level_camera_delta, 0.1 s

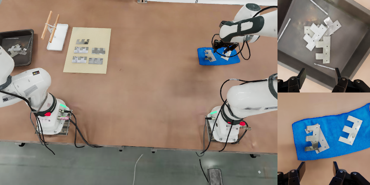R 550 942 672, 1 100 -1, 99 -1 -13, 63. L -924 946 698, -1 100 -2, 62 -1 -78, 64. Camera 1067, 2 93 37, 100 -2 0

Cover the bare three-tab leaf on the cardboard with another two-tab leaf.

R500500500500500500501 L497504503503501499499
